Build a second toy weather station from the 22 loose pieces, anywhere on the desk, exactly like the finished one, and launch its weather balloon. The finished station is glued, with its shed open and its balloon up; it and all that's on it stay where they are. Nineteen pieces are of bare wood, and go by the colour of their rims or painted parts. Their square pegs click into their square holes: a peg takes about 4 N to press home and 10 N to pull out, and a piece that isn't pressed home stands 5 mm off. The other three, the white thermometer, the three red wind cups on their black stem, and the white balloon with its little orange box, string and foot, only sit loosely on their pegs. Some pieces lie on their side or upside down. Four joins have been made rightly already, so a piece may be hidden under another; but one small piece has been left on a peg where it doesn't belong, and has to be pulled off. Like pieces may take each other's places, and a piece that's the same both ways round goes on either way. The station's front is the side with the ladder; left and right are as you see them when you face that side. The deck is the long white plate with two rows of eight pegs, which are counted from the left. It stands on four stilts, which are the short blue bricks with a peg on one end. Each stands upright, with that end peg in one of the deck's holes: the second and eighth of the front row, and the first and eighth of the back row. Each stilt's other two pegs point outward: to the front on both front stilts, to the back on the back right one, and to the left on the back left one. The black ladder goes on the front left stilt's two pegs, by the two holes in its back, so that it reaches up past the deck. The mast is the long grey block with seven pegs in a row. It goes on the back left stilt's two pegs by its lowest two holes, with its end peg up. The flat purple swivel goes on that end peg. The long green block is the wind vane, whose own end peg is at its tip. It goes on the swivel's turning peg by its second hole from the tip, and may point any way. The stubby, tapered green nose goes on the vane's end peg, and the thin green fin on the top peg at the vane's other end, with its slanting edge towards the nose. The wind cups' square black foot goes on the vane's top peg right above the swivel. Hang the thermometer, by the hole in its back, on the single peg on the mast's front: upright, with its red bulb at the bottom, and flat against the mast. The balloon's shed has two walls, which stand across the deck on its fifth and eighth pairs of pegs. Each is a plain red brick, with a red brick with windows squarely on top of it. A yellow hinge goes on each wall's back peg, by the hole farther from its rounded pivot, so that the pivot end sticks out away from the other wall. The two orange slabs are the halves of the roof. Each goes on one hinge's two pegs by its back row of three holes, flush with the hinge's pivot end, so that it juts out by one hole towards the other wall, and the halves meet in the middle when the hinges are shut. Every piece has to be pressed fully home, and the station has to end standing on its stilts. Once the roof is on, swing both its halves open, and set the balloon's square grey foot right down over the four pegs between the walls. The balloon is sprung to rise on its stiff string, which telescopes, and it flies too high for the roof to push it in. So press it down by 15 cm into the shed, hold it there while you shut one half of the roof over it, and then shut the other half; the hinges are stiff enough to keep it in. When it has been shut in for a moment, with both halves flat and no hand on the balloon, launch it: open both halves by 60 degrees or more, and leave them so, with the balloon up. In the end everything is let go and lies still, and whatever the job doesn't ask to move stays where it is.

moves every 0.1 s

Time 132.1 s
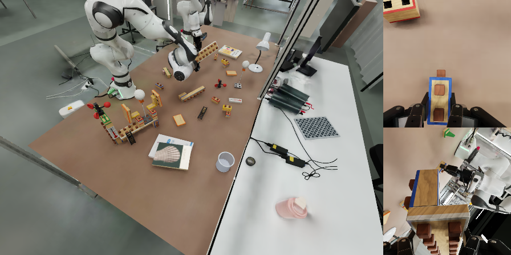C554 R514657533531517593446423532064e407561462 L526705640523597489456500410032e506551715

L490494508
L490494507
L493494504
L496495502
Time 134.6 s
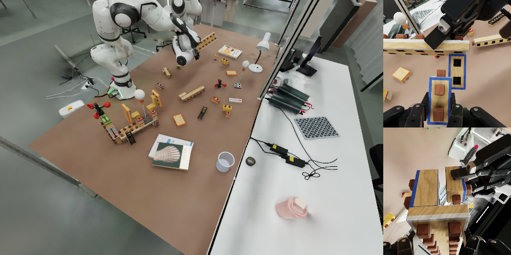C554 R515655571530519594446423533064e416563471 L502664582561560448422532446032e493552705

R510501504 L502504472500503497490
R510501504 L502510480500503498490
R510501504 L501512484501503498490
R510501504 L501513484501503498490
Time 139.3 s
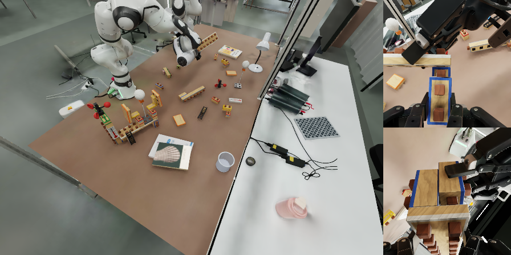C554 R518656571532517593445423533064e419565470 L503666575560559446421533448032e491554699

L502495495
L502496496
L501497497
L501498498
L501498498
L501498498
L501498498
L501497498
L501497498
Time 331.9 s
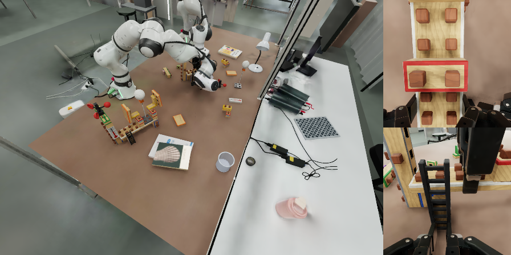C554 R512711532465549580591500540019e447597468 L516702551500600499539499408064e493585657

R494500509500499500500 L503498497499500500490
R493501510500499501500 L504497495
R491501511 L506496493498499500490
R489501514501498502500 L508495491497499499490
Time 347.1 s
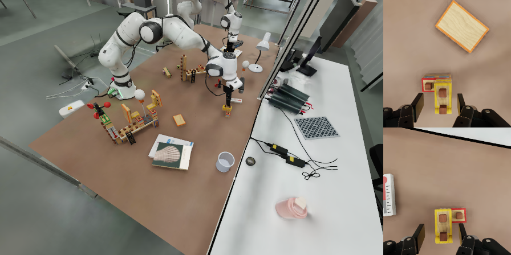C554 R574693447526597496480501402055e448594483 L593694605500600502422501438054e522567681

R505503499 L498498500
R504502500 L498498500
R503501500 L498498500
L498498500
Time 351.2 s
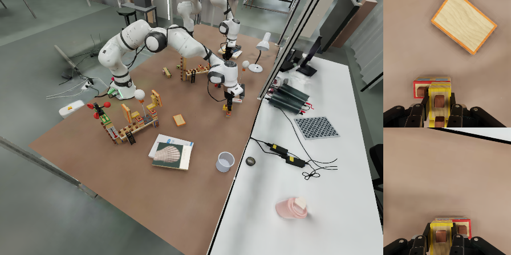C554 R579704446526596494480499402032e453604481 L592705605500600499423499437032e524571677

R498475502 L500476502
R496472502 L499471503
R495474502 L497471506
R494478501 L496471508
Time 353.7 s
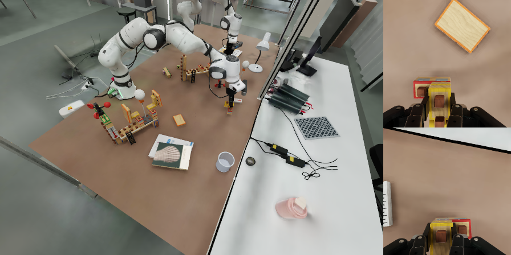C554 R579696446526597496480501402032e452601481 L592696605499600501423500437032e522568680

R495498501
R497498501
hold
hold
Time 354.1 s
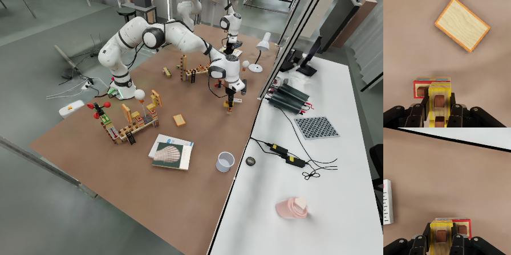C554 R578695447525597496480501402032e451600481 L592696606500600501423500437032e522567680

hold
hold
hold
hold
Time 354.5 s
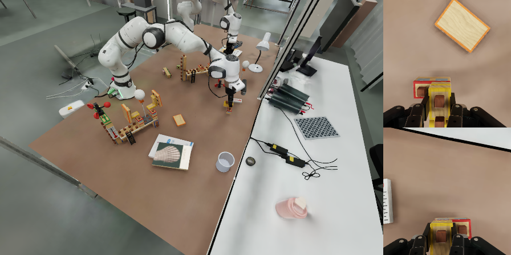C554 R578695447525597496481501402032e451599481 L592696605500600500423500437032e522567680

hold
hold
R496495511499498499490
R491489522499496500490
R483481539499494500490
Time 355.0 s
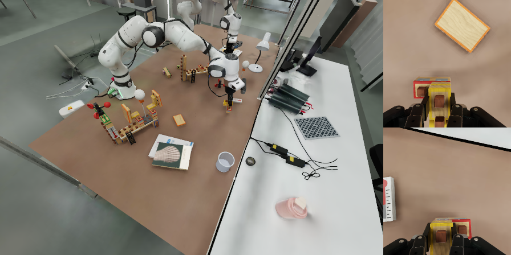C554 R577694450525597496483500402032e450597483 L592696605500600500423500437032e522567680

R476473552500492500490
R469467562500490500490
R463464567500488500490
R460463568500488500490
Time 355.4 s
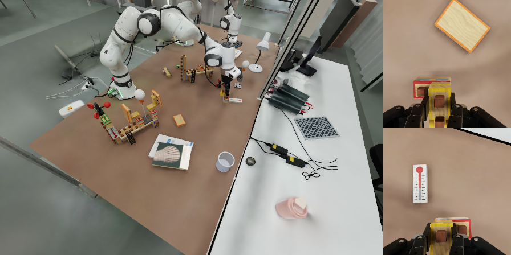C554 R571685469525597498492500400032e443584490 L592696605500600500423500437032e522567680

R459464567500488499490
R460466565500488499490
R461468564500488499490
R463472565500488499490
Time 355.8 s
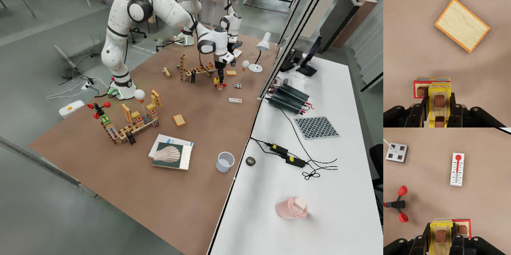C554 R559675492524597502506500400032e431571496 L592696605500600500423500437032e522567680

R464475566499488498490
R465480567499489498490
R466484568500490498490
R467489568500490498490
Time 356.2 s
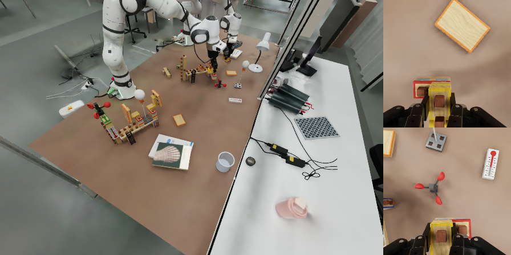C554 R547669515524597505519500402032e421564500 L592696605500600500423500437032e522567680

R469491567500490498490
R470494567500490497490
R471496568500490497490
R472496566500491497490
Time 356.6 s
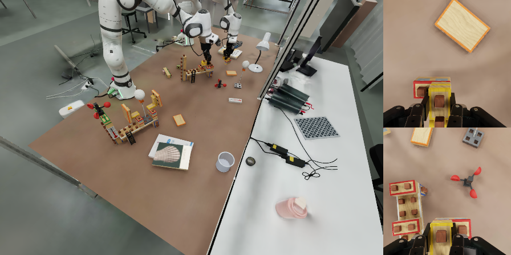C554 R536668538524597507531499405032e414560503 L592696605500600500423500437032e522567680

R473496564501491497490
R478497556501492497490
R483499549501493497490
R492507531501496498490
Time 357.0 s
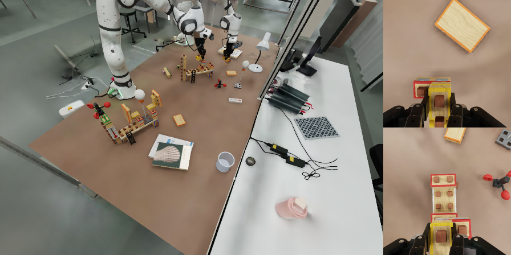C554 R526668557524596510541499409032e410559506 L592696605500600500423500437032e522567680

R499515518
R506513505
R511509500
R514504499
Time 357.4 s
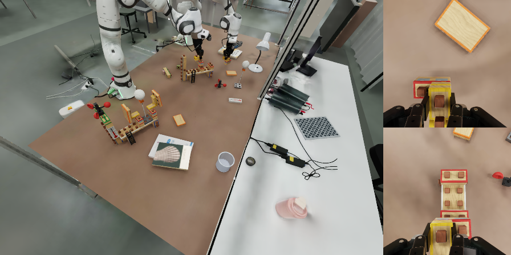C554 R522671560524596511543499410032e410559507 L592696605500600500423500437032e522567680

R515502500
R515501500
R515501500
R515501500
R515501500
R515501500
R514502499
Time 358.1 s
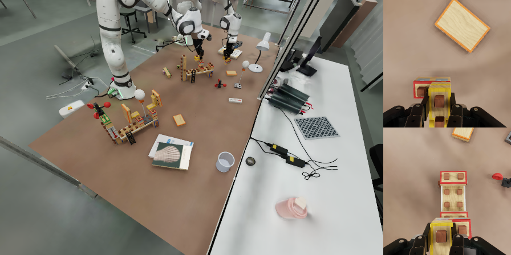C554 R523671560525596511542499409032e410559507 L592696605500600500423500437032e522567680

R512502499
R509501500
R507500501
R505499501
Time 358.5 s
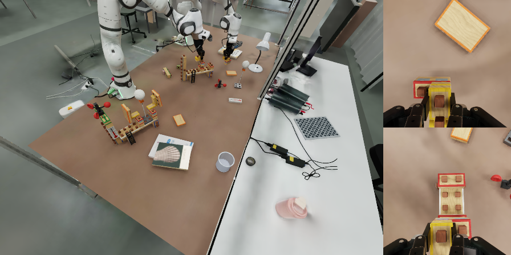C554 R525672560526596511542499409032e411560507 L592696605500600500423500437032e522567680

R504499500
R503499500
R503499500
R503499500
R502500499
R502500499
R502500499
R502500499
R502500499
R502500500
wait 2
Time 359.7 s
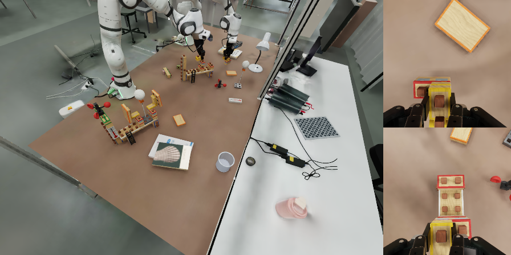C554 R526672560526596511541499409032e412560507 L592696605500600501423500437032e522567680

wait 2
R501503500
R500507499499500501490
R500507499
R500507500
R501505500
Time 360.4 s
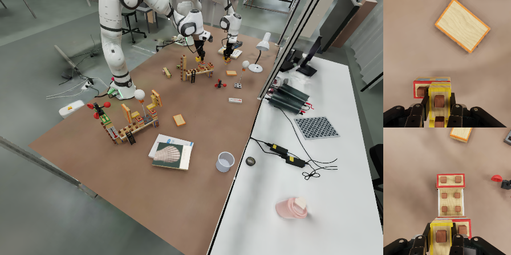C554 R526674560525596510541499409032e413561508 L592696605500600500423500437032e522567680

R501503500
hold
R500501500
R500501500
hold
R500502500
R499502500
R499502500
R499502500
R499502500
R500502500
R500502501
R500502501
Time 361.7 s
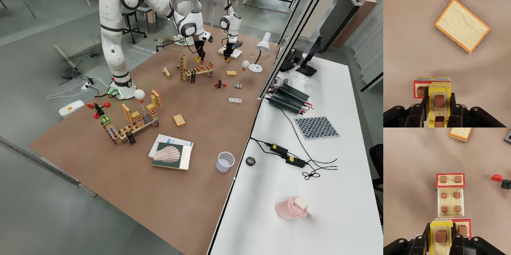C554 R526675560525596510541499409032e413561508 L592696605500600500423500437032e522567680

R500502501
R501502501
R501502500
R501502500
R501503500
R501503499
R500503499
R500503499
R500503499
R499503499
R499503499
R498503499
R499504500
R499504500
R499505500
R500506500
R500506500
R500506500
R500506500
R500506500
R500506500
R500506500
R500506500
R500506500
R499506500
R499506500
R499505500
R499505500
R499505500
R499501500
R500497500
R500495500
R500492500
R500492500
R500492500
R499493500
R499493500
R499494500
R499495500
R499496500
R498497501
R498498502
R498498503
R499499503
R501499503
R502499502
R502499501
R502500500
R502500499
R501500498
R500500497
R499500498
R498500498
R497501499
R497501500
R497501500
R497501501
R498501502
R498501502
R499501502
R500502502
R500502502
R501502501
R500502500
R500502500
R500502499
R499503499
R499503499
R498503499
R498503500
R498503500
R498503500
R498504501
R498504501
R498504501
R499504501
R499504501
R499505500
R499506500
R499506500
R499506500
R499506500
R499506500
R499506500
R499506500
R499506500
R499506500
R499505500
R499506500
R499506500
R499506500
R499506500
R499501500
R499497500
R499495500
R499493500
R499493500
R499493500
R499493500
R499493500
R499493500
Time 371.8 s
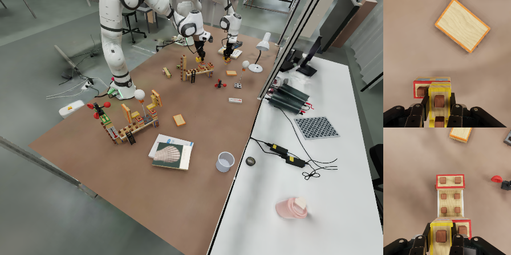C554 R527674560526596510541499409032e414561508 L592696605500600501423500437032e522567680

R498494500
R498495499
R497496499
R497497498
R496497498
R496497499
R496497499
R496497499
R497497498
R497497498
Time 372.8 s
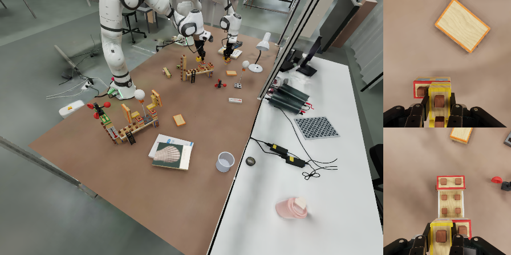C554 R527674561526596510541499409032e414561508 L592696605500600501423500437032e522567680

R497497498
R497497498
R497497499
R497497499
R497497499
R497497499
R497497499
R497497499
R498498499
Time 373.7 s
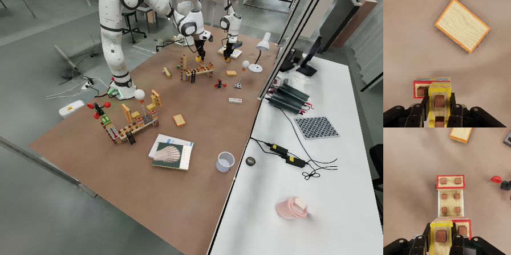C554 R527673561525596510541499409032e413561508 L592696605500600501423500437032e522567680

R498499499
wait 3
R499502499
R499503499500500498490
R499504499
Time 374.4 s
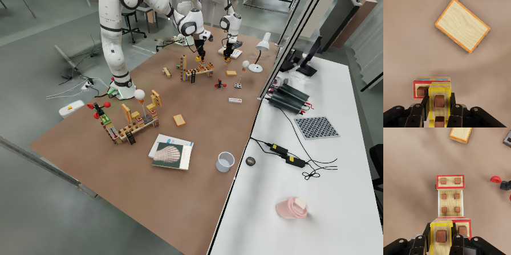C554 R527673560525596510541498409032e413561508 L592696605500600501423500437032e522567680

R499505500
R499505500
R500505501
R500505501
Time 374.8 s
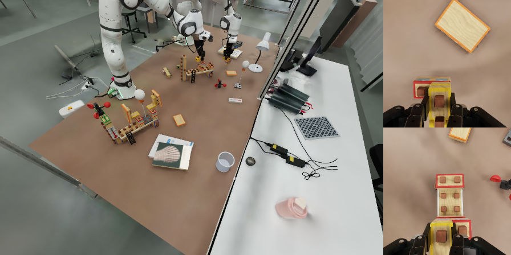C554 R526674560525596510541498409032e413561508 L592696605500600501423500437032e522567680

R500505501
R500505501
R501505501
R501505501
R501505501
R501505501
R501504501
R501504501
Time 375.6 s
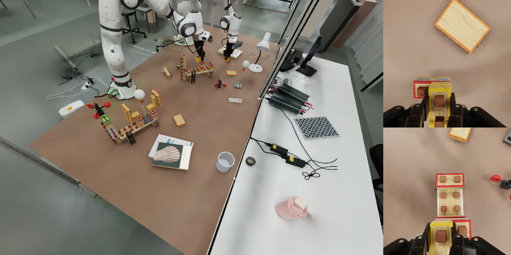C554 R526674560526596510541498409032e413561508 L592696605500600501423500437032e522567680

R500504501
R500503501
R500503502
R500503502
R501503502
R501503502
R502503502
R502503502
R503503501
R503503501
R503503501
R503503500
R503503500
R502504499
R502504499
R501504499
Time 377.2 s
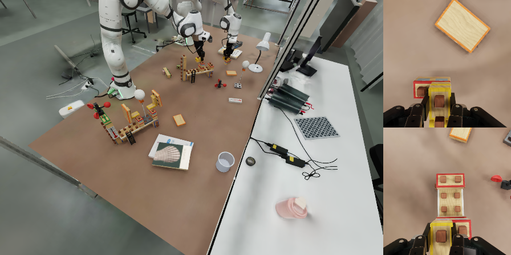C554 R526675560526596510541498409032e413561508 L592696605500600501423500437032e522567680

R501503499
R500503499
R499503499
R499503500
R499503501
R500504501
R500504501
R501505500
R501506500
R501506500
R501506500
R501506500
R501506500
R501505500
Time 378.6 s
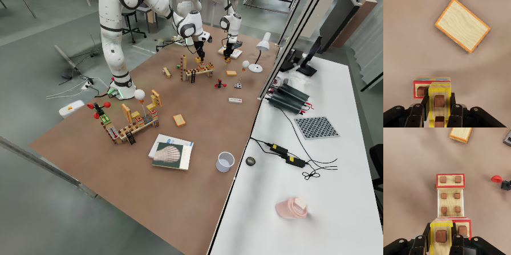C554 R526675560527596510541498409032e413561508 L592696605500600501423500437032e522567680

R501504500
R501502500
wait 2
R500503500
R500506500
R500511500
R499516500
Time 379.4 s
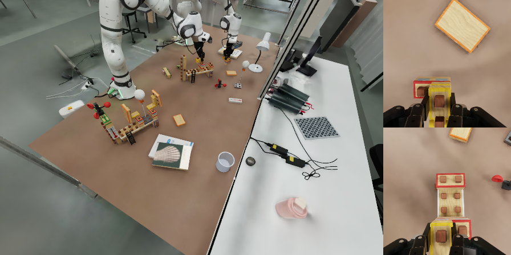C554 R526676560527596510541498409032e414561508 L592696605500600501423500437032e522567680

R499519500
R499521499
R499520499
R499519500
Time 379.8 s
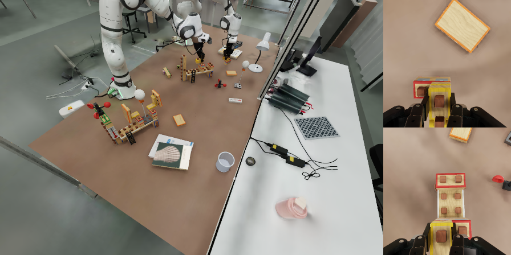C554 R526677560528595511541498409032e414561508 L592696605500600501423500437032e522567680

R498517499
R498517499
R498517499
R498517499
R499511499
R499505500
R500502500
R500500500
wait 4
L495494496500506501490
R500500500500500500490 L491489493500512501490
R500500500500500500514 L492489493500511500490
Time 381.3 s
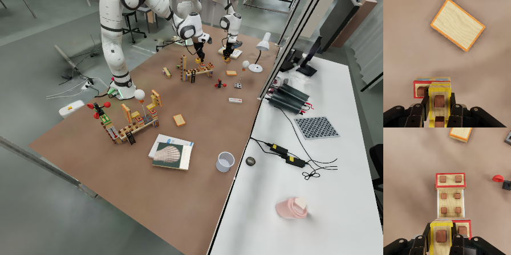C554 R526677560528596511541498409032e414561508 L591695604499600500419500441032e522567681

R500500500500500500513 L495492496500508500490
R500500500500500500513 L498496500500504499490
R501500500500500499507 L500500502501503499490
R501499501 L500501502
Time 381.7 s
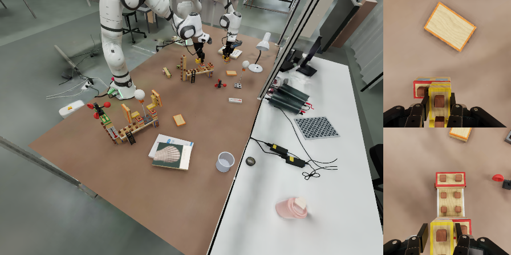C554 R526678560527596510541498409045e414561508 L590693603499600500417499444032e522566681

R501499501 L500501503
R501499501 L501501502
R501499501 L501501502
R501499501 L501501502
R501499501 L501501502
R501499501 L501501502
R498489500 L493492497501512499490
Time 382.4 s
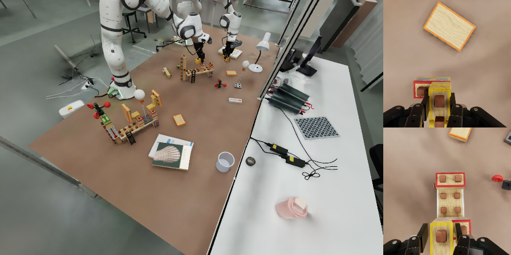C554 R526677560528596510541498409045e414561508 L590693603499600500416499445032e521566682

R494479498 L486482491501522499490
R489470491501502500500 L479472484500530499490
R484462483501504501500 L475464480500534500490
R476468461502510504540 L475461480500536500490
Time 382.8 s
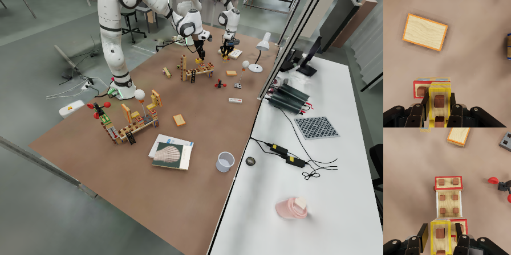C554 R526671559529595510539498408046e411559506 L583686598499600500404499473032e519564684

R469476442504515506540 L475461481500537499490
R464486425505521507539 L476464481500537499490
R461493417506524508527 L476466480500538499490
R459495415506526509515 L474471478501538499490
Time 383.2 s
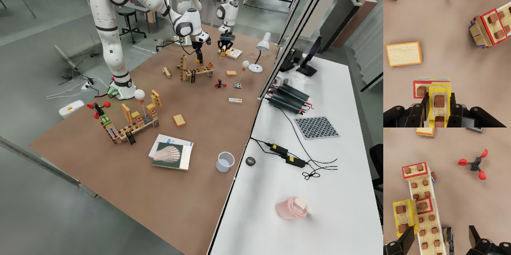C554 R521668537525597507519502402084e402555499 L575674592498600500401498513032e517561687

R458495418507526509500 L473475477501538499490
R459495420507526508500 L471482475501537499490
R459495422507526507500 L470487473500537499490
R460499424506527507500 L468492471500538499490
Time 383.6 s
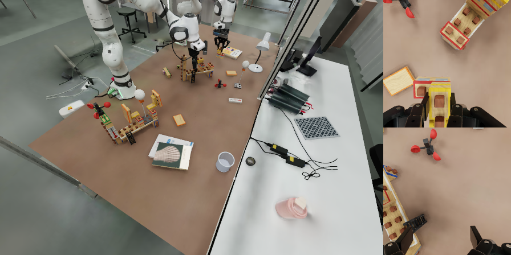C554 R513668509520598504491506401085e395552493 L565668584498600500413498550032e515561687

R461503425506527507500 L467496470500538499490
R462510428506527507500 L467500468501537499490
R464515429506527507500 L467503467501536498490
R465522431506527506500 L471507467501533498490
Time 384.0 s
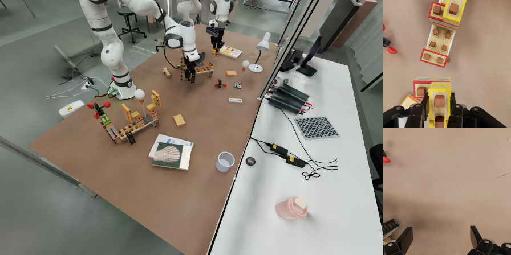C554 R504673484514599502463507407085e391551489 L554665577498600500439499579032e513561686

R467526432505527506500 L475510468501529499490
R470530434505528505500 L483520475501521499490
R474535434504528505500 L491528481501514499490
R477539434503528504500 L498526486501508499490
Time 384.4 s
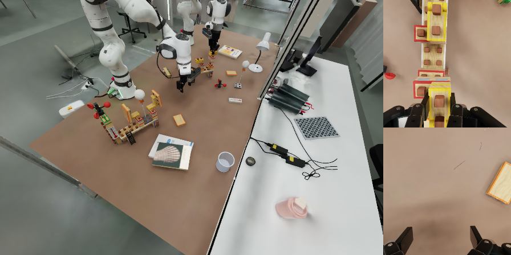C554 R494681461508600501438506421085e392552485 L548668572498600501457498590032e513563682

R479541433503527504500 L501520488500504499490
R481542433502527504500 L503512488499502498490
R482541433502527504500 L503507489
R486536438501525504500 L503506489
